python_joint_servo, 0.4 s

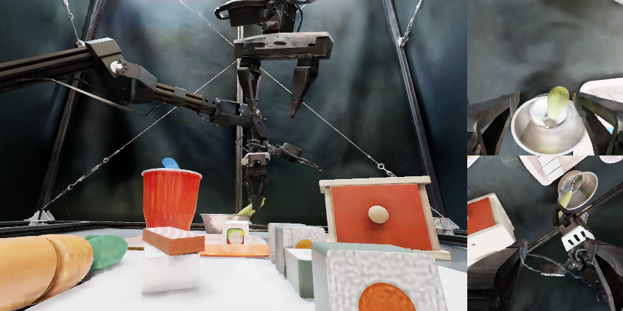R joints 0 7 -1 -30 79 -51, 108 -56 224, 50 10 -86, 46 82 36, 62. L joints 29 51 -50 -2 86 28, 273 -41 69, 1 -6 -100, -100 1 -1, 62. Camera -205 2 57, 96 2 27, 1 -100 2
right.servo_j([-0.001, 0.119, -0.020, -0.531, 1.384, -0.889])
right.gripper.move(0.062)
left.servo_j([0.504, 0.897, -0.881, -0.032, 1.492, 0.496])
left.gripper.move(0.062)

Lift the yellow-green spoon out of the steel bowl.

left.servo_j([0.495, 0.900, -0.870, -0.032, 1.478, 0.487])
left.gripper.move(0.000)
